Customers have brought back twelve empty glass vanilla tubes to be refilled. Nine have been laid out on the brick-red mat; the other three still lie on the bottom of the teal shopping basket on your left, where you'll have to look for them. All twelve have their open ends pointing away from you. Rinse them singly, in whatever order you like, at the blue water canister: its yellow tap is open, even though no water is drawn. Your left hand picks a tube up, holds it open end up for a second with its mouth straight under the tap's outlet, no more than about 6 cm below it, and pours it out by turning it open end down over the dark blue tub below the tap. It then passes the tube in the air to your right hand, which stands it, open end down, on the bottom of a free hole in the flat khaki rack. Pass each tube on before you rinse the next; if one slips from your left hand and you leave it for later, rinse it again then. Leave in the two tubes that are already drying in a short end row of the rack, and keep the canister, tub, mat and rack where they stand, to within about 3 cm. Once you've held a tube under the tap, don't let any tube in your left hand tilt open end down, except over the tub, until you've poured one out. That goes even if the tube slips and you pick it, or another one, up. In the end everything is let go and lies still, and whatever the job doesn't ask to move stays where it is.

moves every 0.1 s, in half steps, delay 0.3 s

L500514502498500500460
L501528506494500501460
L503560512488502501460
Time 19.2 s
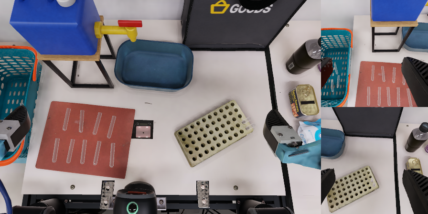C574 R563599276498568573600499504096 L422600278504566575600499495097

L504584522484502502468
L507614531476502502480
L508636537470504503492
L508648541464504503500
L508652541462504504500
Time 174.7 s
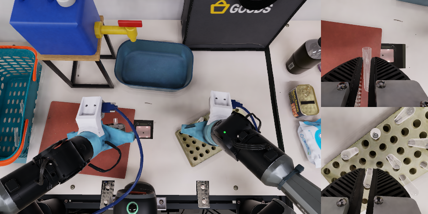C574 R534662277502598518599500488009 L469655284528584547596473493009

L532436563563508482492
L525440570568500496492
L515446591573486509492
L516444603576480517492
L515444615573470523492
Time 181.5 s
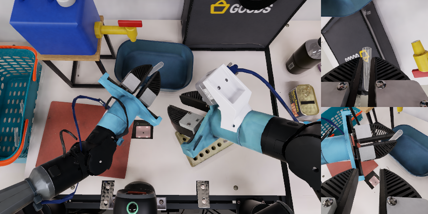C574 R506611283434563541567523571029 L495626304552525582434450557009

R492496503 L504504459509518511492
R494494503 L502506478505510508492
R494494503 L501508488501506506492
R494494503 L499506490
R494494503 L499508492
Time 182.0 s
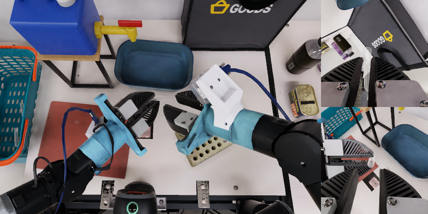C574 R505613284434563541566523571029 L496624291565523573453437562009

R496494502 L499506492
R496494502 L499506494
R496494502 L499506494
R498494502 L497506494
R498496502 L499506494
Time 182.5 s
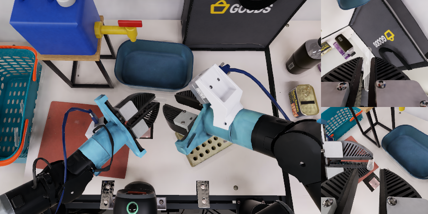C574 R504613284434562541566523571029 L496624291565523572453437562009

R498494502 L499506494
R498494502 L497506494
R498494502 L497506494
R498494502 L497506494
R498494500 L499506494
R498496502 L499506494
R498496502 L497506494
R500496502 L497506494
L497506494
L497506494
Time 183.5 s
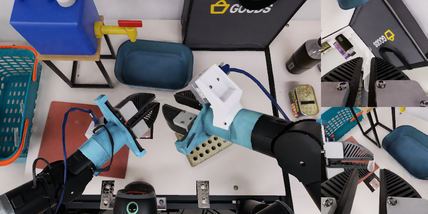C574 R504613284433562541566523572029 L496624291565523572454437562009

R494502503 L497508494
R490506505 L500508496
R483518512 L500506498
R477528514 L500504498
R475532516 L500504498
R473532515 L500504498
R479526512 L498504498
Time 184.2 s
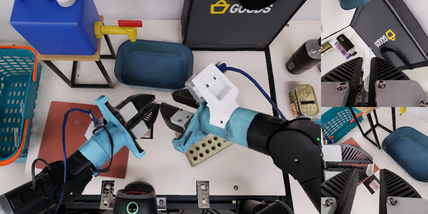C574 R502615286433562542566523571029 L496625290566524572455437563009

R483520508 L498504500
R490510505 L498504500
R494504501 L500504498
R498500500502500500471 L500504498
R500500498502500500471
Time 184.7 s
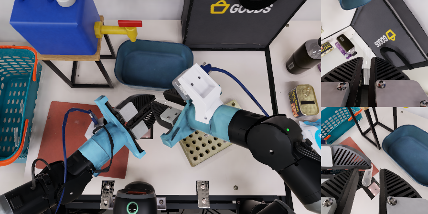C574 R498620288433562542566523571029 L496625290566524571455436563009

R500500498500500500484
R502500500500500500491
R502500500500500500491
R502500500500500500491
hold
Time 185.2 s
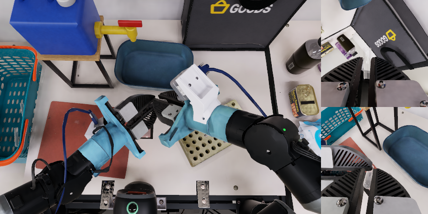C574 R497620288433562541566523572009 L496625290566524571455436563009

hold
hold
hold
L500500498500500500524
L500500500500500500524
L500500500500500500518
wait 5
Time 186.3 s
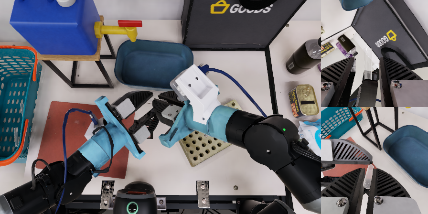C574 R497620288433562541565523572009 L496625290566524571455437563031

hold
R510498499 L491498495
R520494500498502498491 L485496489502500502500
R545500492487510495491 L458498484510502517500
R565506482479518490491 L436502482517504531500
R589524463464536481491 L406512487529506553500
R602542448455548474491 L385520495539508573500
R613556439455562466491 L372526502543512594500
R616564435456570460491 L368530506544512606500
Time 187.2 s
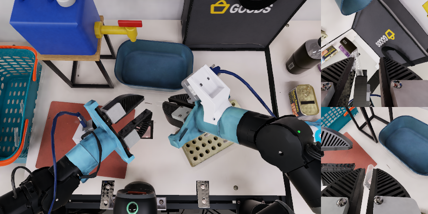C574 R506622285439569539572528563009 L486624287564526572466426558031

R611578437462572457491 L366532507537516619500
R609592441468570457491 L364528509530516624500
R590600455473560464491 L360524511516520627500
R573600469473550472491 L359522513506522630500
R547586486480534484491 L358522511488530630500
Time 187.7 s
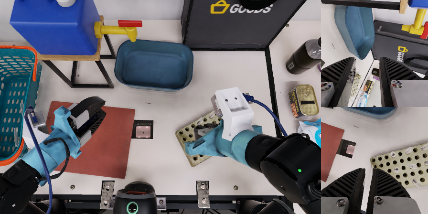C574 R528636271478592533597518516009 L459630288545546576531412535031

R530574497485522489491 L354524512474532627500
R515550507493512495491 L347532519454526609500
R507532509 L341540523444518592500
R503516510 L333548536443504560500
R503510508 L327554544445492535500
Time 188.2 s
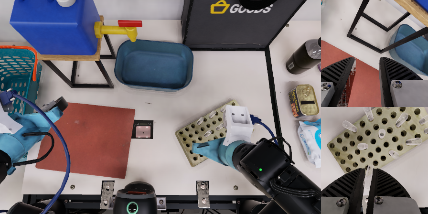C574 R538652266497597522599506490009 L429634291505575566592471526031

R503506506 L322558553455486512500
R505506506 L327558559466486497500
R505506506 L339566557475492488500
R504506504 L351574556481498486500
R502506504 L384594545481502486500
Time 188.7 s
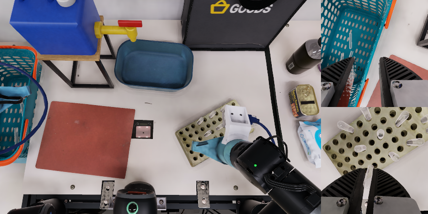C574 R537654267496597522599506490009 L392645300480592534594507534031

R502506504 L411608537481504486500
R503504506 L446630523476502484500
R503504506 L470642519476500484500
R503504506 L483648514477500488500
R502504504 L485648513479500490500
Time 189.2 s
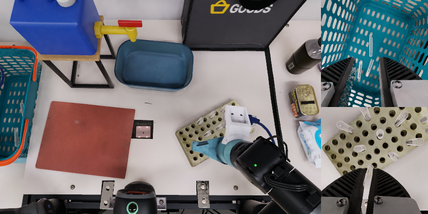C574 R538654267496597522599506490009 L367665307489598517594505535031

R503504506 L485632511483500494500
R502504504 L485618511487498495500
R502504504 L489590509494498499500
R502504504 L491568509
R502504504 L493542509
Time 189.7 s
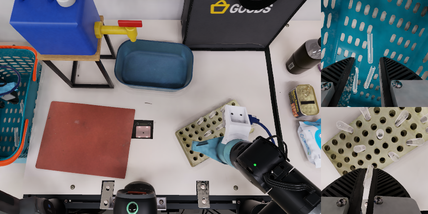C574 R538654267497597522599506490009 L365694307497600501594502533031

R502504504 L495526509
R502502502 L497516506
L498510504
L498508502
L498506502
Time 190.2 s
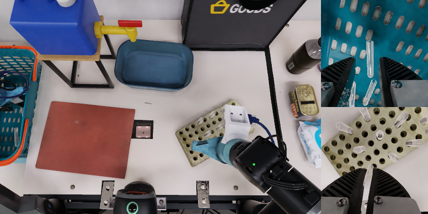C574 R538654267497597523599505489009 L365703308497600500594503533031

L498506502
L498506502
L498506502
L498506502
L498506502
L498506502
L498506502
L498502504
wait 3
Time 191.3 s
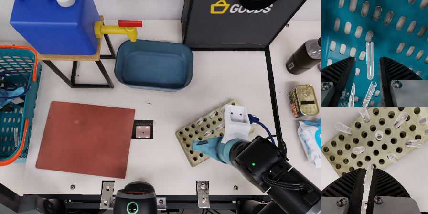C574 R538654268497597523599505489009 L365704308497600500594503534032

hold
R502504500 L500506502
R502510500496500498491 L500512502
R502514500494500497491 L500524504
R500516500493500495491 L500532504
R500516500493500495491 L500534504
R500514498494500497491 L500532504
R498516502 L500522502
R496520504 L500516502
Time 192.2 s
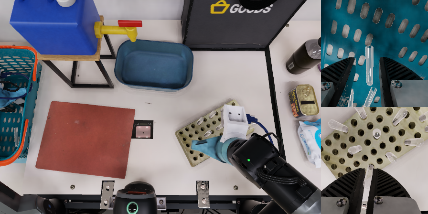C574 R539657267501598519599502489009 L364708309497600500594503534032

R496524502502500502491 L500510502500500500468
R498528500 L500510502500500500468
R498518500 L500510500498500500482
R498508502 L502510496498500498492
R496502502 L504510496498500498492
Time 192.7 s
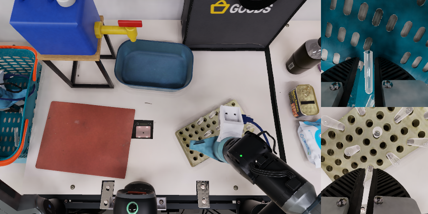C574 R539661267501598518599501489009 L364711310497600501594503535009

L505510493498500498492
L505502493
L505494491
L507466491
L507438491500500500492
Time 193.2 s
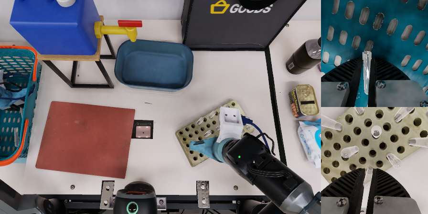C574 R539662267501598518599501488009 L364711310496600501594503535009

L509390493508500501492
L514358495512500503492
L518334494521502506492
L522322494525502506492
L526318494529504507492
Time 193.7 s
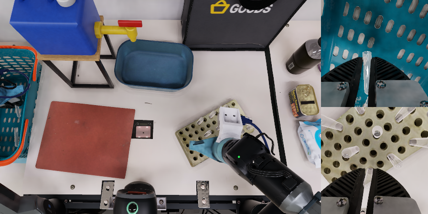C574 R538663267501598518599501488009 L363697311494600505593504535009

L527318493531504509492
L547338486533506509492
L566358480533510507492
L607400466532518503492
L639430459532524503492
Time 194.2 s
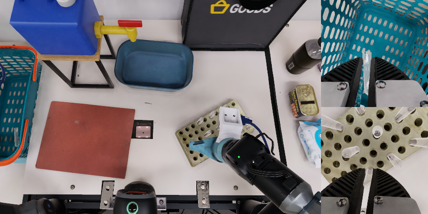C574 R538663267501598518599501489009 L366659311486595527593504535009

L668458452538532502492
L682470453543538504492
L689476464552542501492
L690478474558542499492
L692480494561542488492
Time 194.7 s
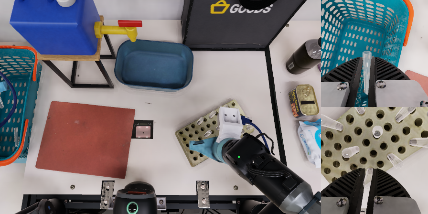C574 R538663267501598518599501489009 L393645302489586551598501520009

L694480510560540480492
L693480520553538471492
L693480524549536465492
L691480526541530464492
L689484526533526463492
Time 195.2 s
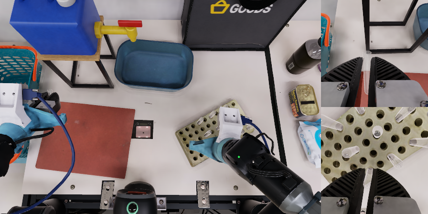C574 R538663267501598518599501489009 L434643300515560578599493486009

L665486541531514471492
L642482553534506479492
L600472583543488492492
L568464604550476501492
L536464609553464513492
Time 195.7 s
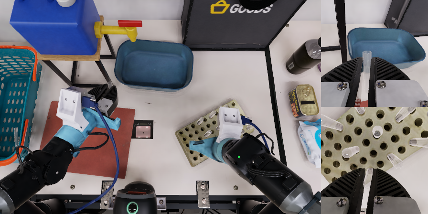C574 R538663267501598518599501489009 L472642307541536584591480464009

L518468605552458519492
L505474578540464518492
L497480555529470513492
L494486527517484508492
L495490511510492503492
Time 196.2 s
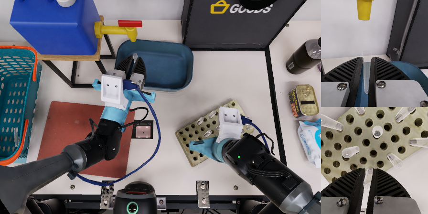C574 R538663267501598518599501489009 L482638328521508597598496479009

L496494502504496502492
L498494500
L498494500
L498496500
L498496500
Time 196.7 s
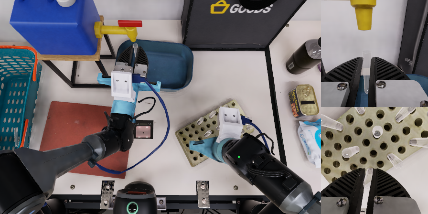C574 R538663267501598518599501489009 L482637332515502599599501485009

L498496498
L498496498
L498496498
L498496498
L498496498
L498496500
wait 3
R500500500500500500517
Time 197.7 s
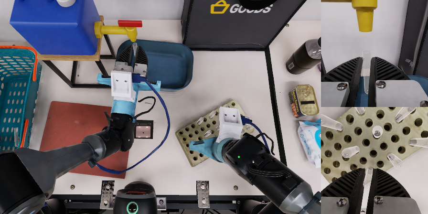C574 R538663267501598518599501489009 L482637332514502599599501486009

R500500500500500500517
R500500500500500500513
hold
hold
hold
hold
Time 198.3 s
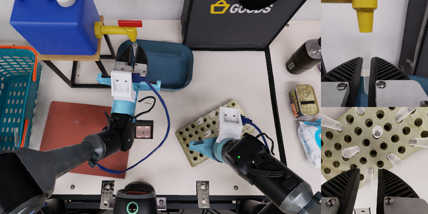C574 R538663267501598518599501489024 L482637332514502599599501486009

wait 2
R500494500
R502488500
R500474500502498500500
R500460500
R496440502506494501505
R494428503510488503505
R491420507518478502500 L504500500500500496492
R487418509524472502500 L508500497497502492492
R483416516530466503500 L530504495491504469492
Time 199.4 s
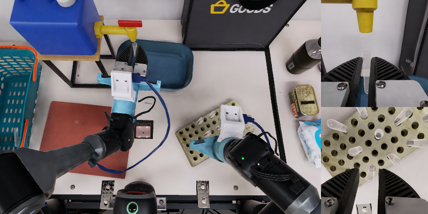C574 R537656268499598521600503491028 L482637332514502599599501486009

R480416520534462503500 L548508493485506445492
R478416520536462503500 L567510490473508410492
R478416520536462503500 L575514489465510389492
R476420520530466503500 L571512489458506373492
R474422521525470506500 L561508490455502366492
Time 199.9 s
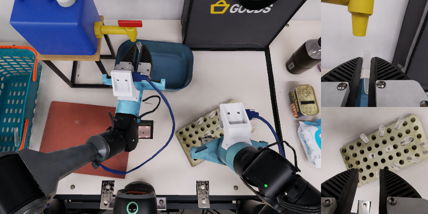C574 R534641270491592538599504514029 L488635331516502599596475485009

R470430521517474510500 L545504492453498364492
R466436519513476513500 L534500495451494364492
R463444516508478517500 L518494498451490364492
R461450514504480520500 L510486501453486362492
R461454514502478520500 L500482502453482362492
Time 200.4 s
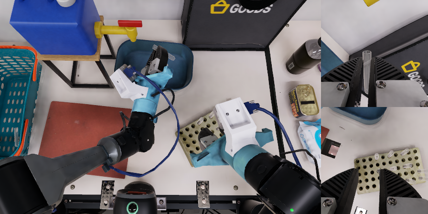C574 R529628274479585548594503535029 L499636330521512597537407504009

R459454516502478520500 L496480504451480362492
R457454516506476522500 L492480505451478366492
R457454516508476521500 L491480507453476366492
R457452516512476521500 L492484505459478385492
R457452516512476523500 L494486503464480401492
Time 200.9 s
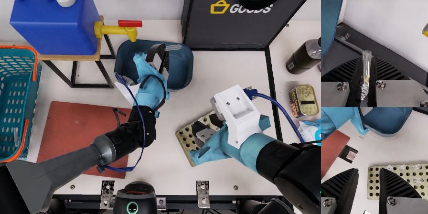C574 R522621277463582545587514547029 L501633330522522595445423531009

R460450518514478523500 L498488500476488434492
R460448518516478523500 L500490500484494457492
R460452518518478522500 L498492482493506485492
R460454518518480520500 L495492464500516502492
R463464518518484518500 L489490425508534521492
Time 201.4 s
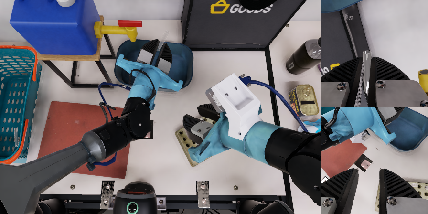C574 R515615279446573541576522561029 L499631331523528593408476530009

R465476517513488515500 L488492393513548535492
R469490517511492511500 L491490364522560542492
R473504517507496507500 L496488348526568544492
R477510512505498506500 L502490353528566542492
R479510510 L505492365528560538492
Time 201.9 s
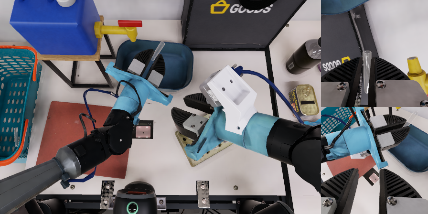C574 R508610282435563541567523571029 L495628317538527588419463546009

R485504507 L506498399523544528492
R488500505 L505504427516532521492
R492496503 L504508457509518513492
R494494503 L502508476505510508492
R494494501 L501510486501506506492
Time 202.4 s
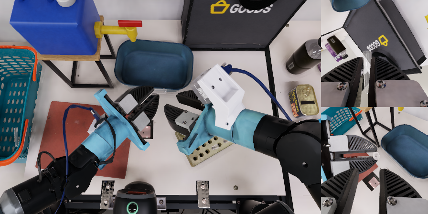C574 R505613284434562542567523571029 L495624293563523574449439561009

R494494501 L499508492501504506492
R494494501 L499508492
R496494500 L499508492
R496494500 L499508492
R496492500 L499508492
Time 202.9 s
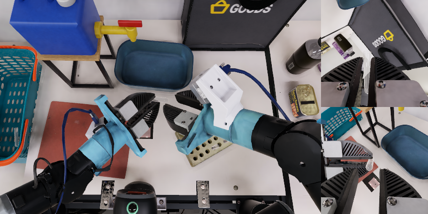C574 R505613284434562542566523571029 L496624291565523573453437562009

R496492502 L499508492
R496492500 L497508492
R496492500 L497508492
R496492500 L499508494
R496492500 L499508494
R496492500 L499508494
R494496503 L499508494
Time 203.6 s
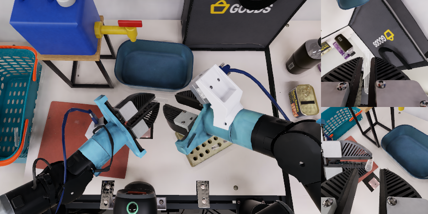C574 R505613284434562542566523571029 L496624291565523572453437562009

R490502505 L500508496
R483512510 L498508496
R479522514 L498508496
R477528514 L498508496
R477528514 L500508496
R481522512 L500506496
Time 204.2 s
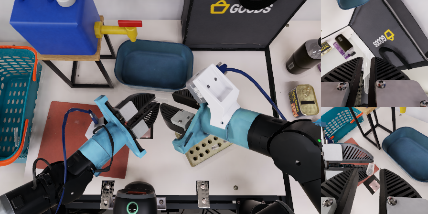C574 R502615286433561542566523572029 L496624291565523572454436562009

R485516509 L500506496
R492508505 L498506496
R496504502 L498504498
R498502500500500500471 L498504498
R498502500500500500471 L498504498
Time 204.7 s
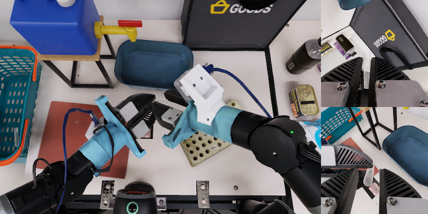C574 R499619288433561542566523571029 L496625291565523572454436562009

R500502500500500500484 L498504498
R500500500500500500491 L500504498
R500500500500500500491 L500504496
R500500500500500500491 L500502498
hold
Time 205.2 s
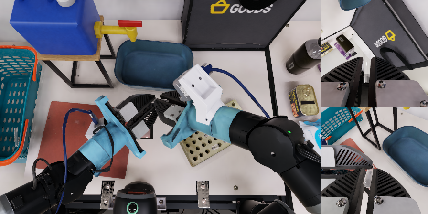C574 R498619288433561542566523572009 L496625290565524572454437562009

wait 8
L500502498500500500519
L500502498500500500519
L498502500500500500514
hold
hold
hold
hold
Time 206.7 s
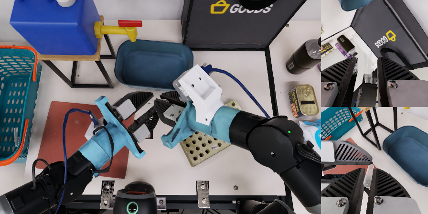C574 R498619288433561542566523572009 L496625290566524571455436563026

hold
hold
R508498501498500498491 L493498495
R514494503 L485496487502500502500
R526498500489506495491 L458498482509504515500
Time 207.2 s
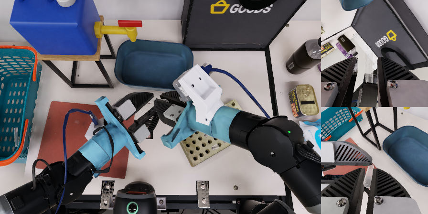C574 R498619288433561542566523572009 L496625290566524571455436563026

R534500499481510494491 L438502480517506529500
R541516492466522485491 L408512483529508553500
R545532490458530478491 L390518486539512575500
R547550486453544468491 L375524494545514594500
R544562482452550462491 L369530496544514606500
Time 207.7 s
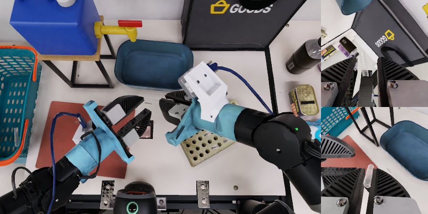C574 R503619288437567539570528566009 L486624287565526572465427558026

R542566480458558458491 L367534497539516617500
R546568482466564455491 L365534499532516624500
R549578483474564456491 L361528501520520627500
R551584485478564460491 L360522503508522630500
R545588490479552472491 L359522499490528630500
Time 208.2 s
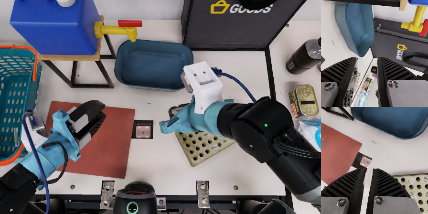C574 R510632284469590531593523528009 L459630286547546576530411535026

R541590490480544480491 L357522499476530629500
R531576493485528487491 L347530498461528614500
R522560500491516493491 L339538497449522599500
R515536507498508496491 L327548494444512570500
R511524507 L321554493444502547500
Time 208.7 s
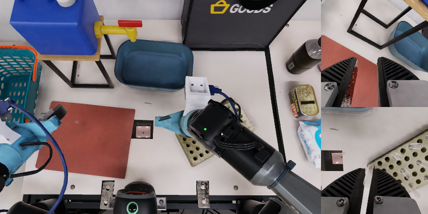C574 R517649280496598522600505493009 L429634286506574567592470525026

R509512505 L319558493452498523500
R508506503 L323560495460498504500
R510504503 L333570500469504493500
R510504503 L346574505477510490500
R510504503 L378590510481510490500
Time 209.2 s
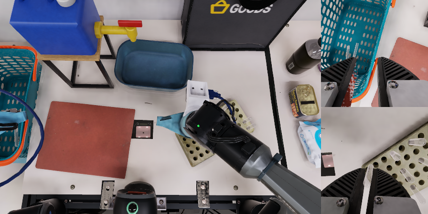C574 R517654281497598521599505490009 L391645283480592534595511528026

R510504501 L405606513483508490500
R510504501 L441626514479504490500
R508502501 L461640514477502490500
R508502501 L473646513475500494500
R508502501 L477646512476500496500
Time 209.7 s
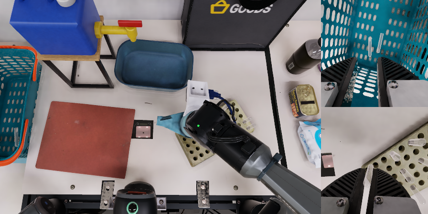C574 R518654281497598521599505490009 L367666282489598518597507522026

R508502501 L481630514482498500500
R508502503 L483616514486498499500
R508502503 L487588511494498501500
R506500501 L489568511
R504500500 L493544511
